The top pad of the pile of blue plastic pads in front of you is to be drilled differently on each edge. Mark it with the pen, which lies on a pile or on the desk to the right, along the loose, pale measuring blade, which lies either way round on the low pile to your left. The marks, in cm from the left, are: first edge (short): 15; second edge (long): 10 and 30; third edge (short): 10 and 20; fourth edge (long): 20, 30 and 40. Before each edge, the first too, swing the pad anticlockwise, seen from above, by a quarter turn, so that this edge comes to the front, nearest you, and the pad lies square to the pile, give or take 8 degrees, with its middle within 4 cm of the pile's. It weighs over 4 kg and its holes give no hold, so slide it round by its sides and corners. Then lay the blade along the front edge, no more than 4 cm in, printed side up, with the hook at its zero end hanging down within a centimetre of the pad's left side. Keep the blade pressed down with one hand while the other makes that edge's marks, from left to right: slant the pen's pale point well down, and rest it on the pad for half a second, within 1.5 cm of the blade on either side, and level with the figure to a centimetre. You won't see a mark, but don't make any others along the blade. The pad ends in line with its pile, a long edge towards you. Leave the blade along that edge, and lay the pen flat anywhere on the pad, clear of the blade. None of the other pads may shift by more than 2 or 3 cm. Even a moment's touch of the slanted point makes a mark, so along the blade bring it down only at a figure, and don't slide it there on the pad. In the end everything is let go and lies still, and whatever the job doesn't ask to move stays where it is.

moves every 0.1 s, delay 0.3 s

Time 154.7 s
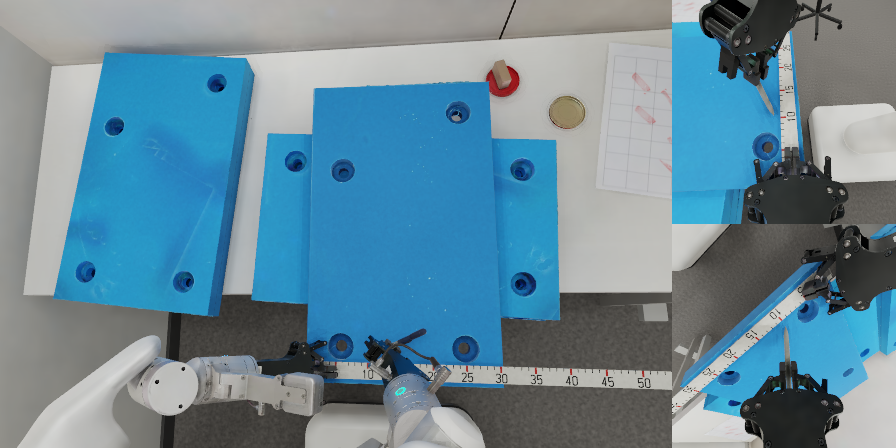C578 R501675239487594530422471555008e582582201 L480689230570571499499500400003e390599181

R501503499 L497506498
R501503499 L496506498
R501503499 L496506498
R501503499 L497506498
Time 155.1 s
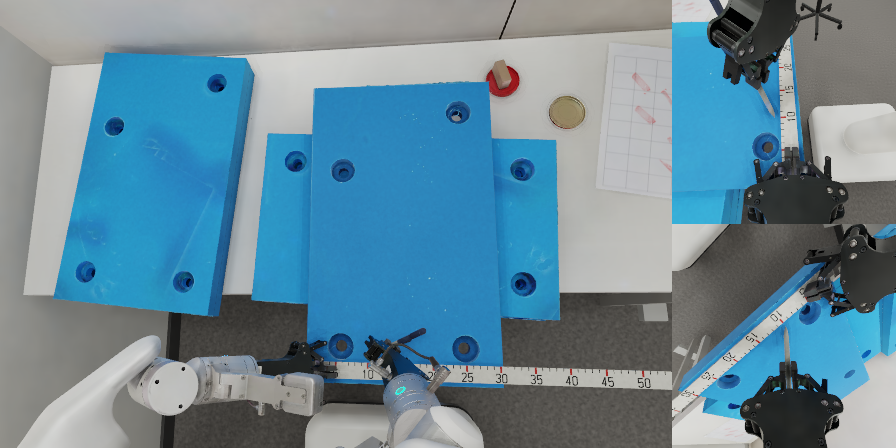C578 R501677239486594531422471555008e582583201 L480689230570571499499500400002e390599181

R501503498 L497506498
R501503498 L496506498
R501503499 L496506498
R501502499 L497506498
R501503498 L497506498
R501503498 L496506498
R501502498 L496506498
R501502499 L497506498
R501500499 L497506498
R501497498 L496506498
R501489498 L496506498
R500481499 L497506498
R514485501501506500493 L497506498
R529493500501513499493 L496506498
R525498499501511499493 L496506498
R525498498501511500493 L497506498
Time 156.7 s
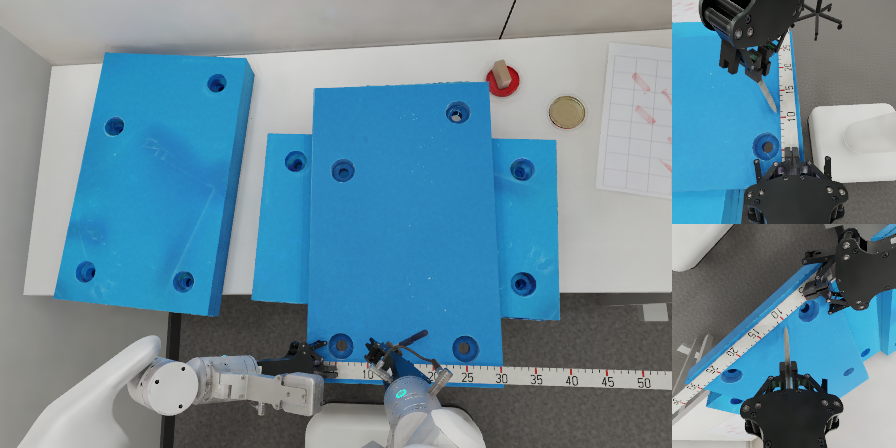C578 R503673239488594531424471558008e584581199 L480689230570571499499500400002e390599181

R532498497501514500493 L497506498
R526498499501511499493 L496506498
R522498499501509499493 L496506498
R523498498500510500493 L496506498
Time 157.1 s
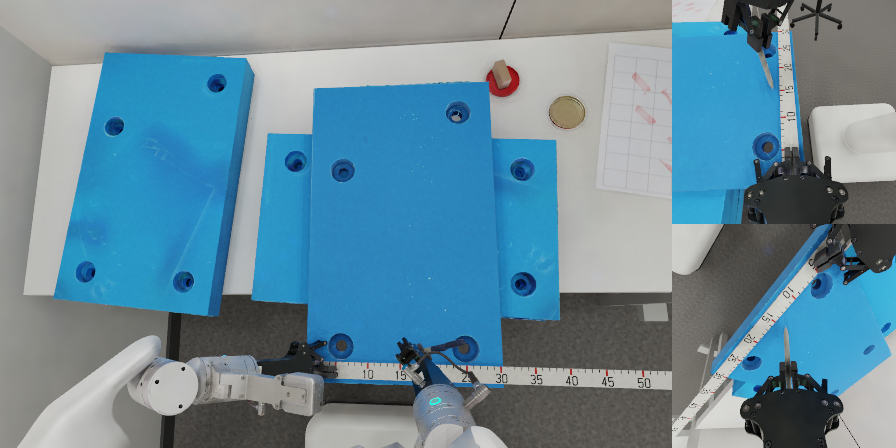C578 R513672238494594533434472570008e589581197 L480689230570571499499500400002e390599181

R523498498500510500493 L497506498
R517498499501507500493 L497506498
R509503497500503500493 L496506498
R504507496500502500493 L496506498
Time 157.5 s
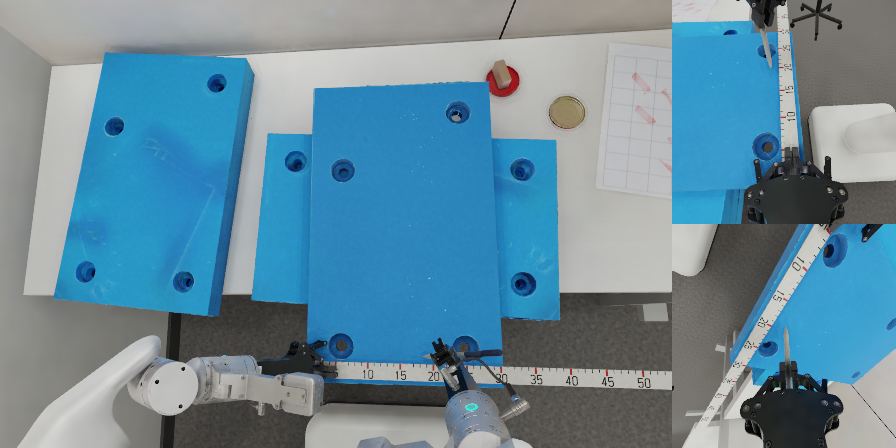C578 R524672237501594534447472580008e595581194 L480689230570571499499500400002e390599181

R503508495 L497506498
R502507495 L497506498
R502506498 L496506498
R501507499 L496506498
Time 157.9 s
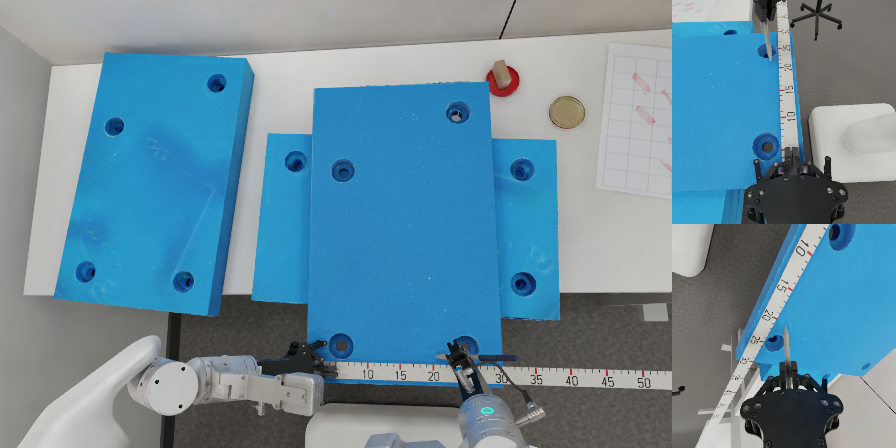C578 R527674235502594534449471581008e597582192 L480689230570571499499500400002e390599181

R501507499 L496506498
R500507499 L497506498
R500504500 L497506498
R500503499 L496506498
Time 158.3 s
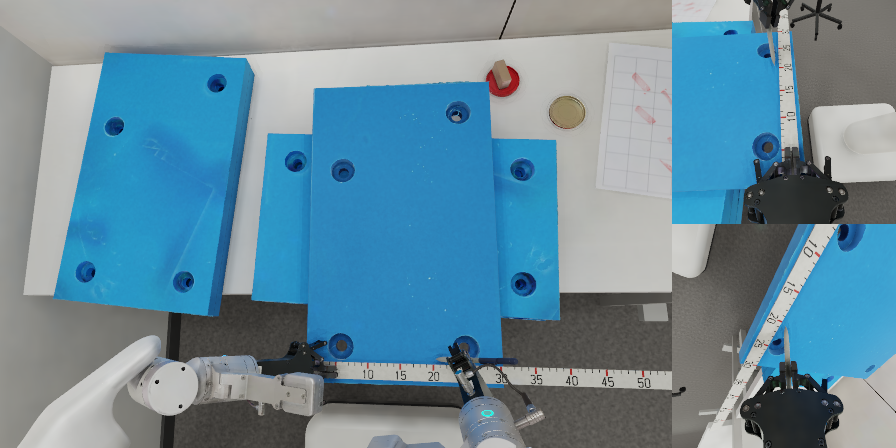C578 R527676235502594534449471581008e597583193 L480689230570571499499500400002e390599181

R500502499 L496506498
R500502499 L496506498
R500502499 L497506498
R500502498 L497506498
R500502498 L496506498
R500502498 L496506498
R500502499 L496506498
R500502499 L497506498
R500502498 L497506498
R500502498 L496506498
R501502498 L496506498
R501499498 L496506498
R501497498 L497506498
R501491499 L498503499
R501485500 L500499500
R509486508502505503493 L500493500
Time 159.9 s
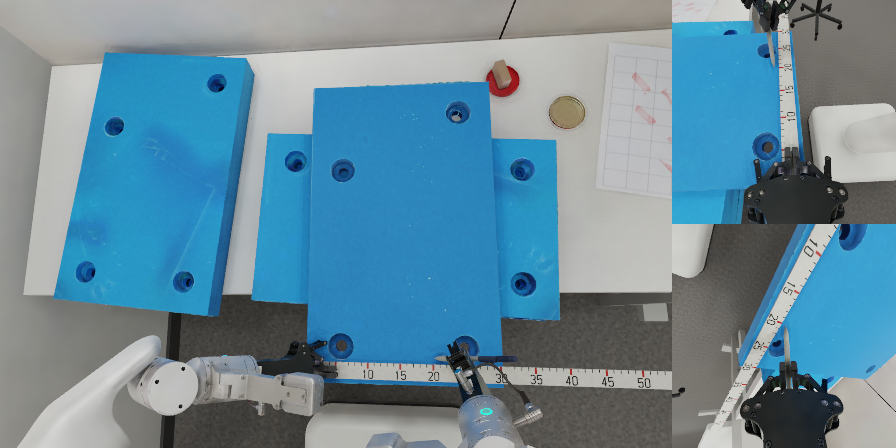C578 R527677235502594534449471581008e597583193 L480689230570571499499500400002e390598181

R517491514502509507493 L500487500
R525496517502512509493 L507490502501500500540
R529499517502514509493 L514497502501500500539
R530501518501514510493 L518500500500501500527
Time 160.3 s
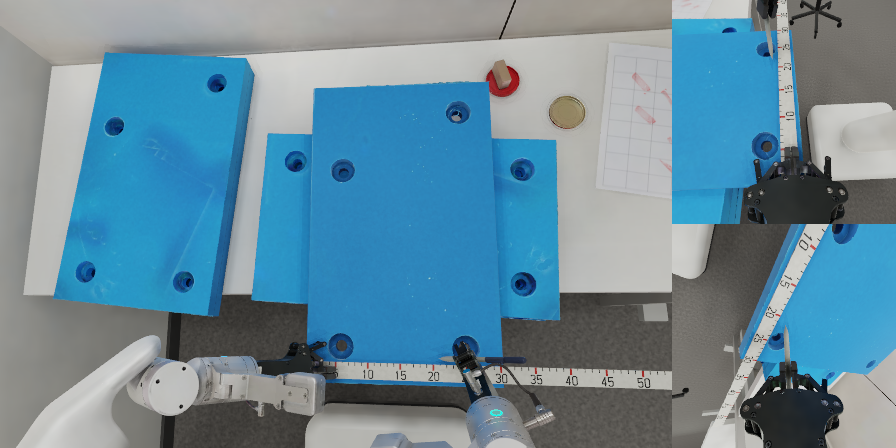C578 R530673236501594535453470583008e600583190 L479688230569572499499499400003e390598181

R530501519501514510493 L518501499500501500509
R531501519502514510493 L511504500
R530501518502514510493 L504506499
R531501518501514509493 L501506500e500508500
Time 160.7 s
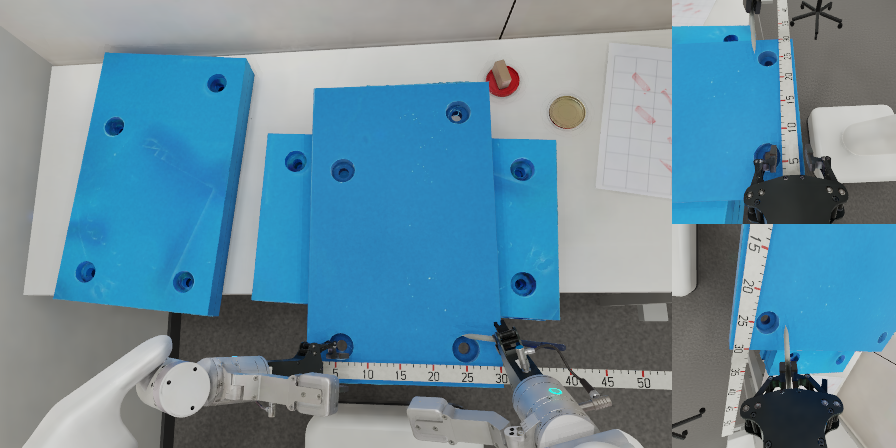C578 R542673244494593537477462590008e612588181 L485687230569573499499500400041e392598183

R531501518501514509493 L501507501e500508500
R530501519502514510493 L500504501
R531501518502514510493 L499502500
R531502518502514509493 L499502500500500500460
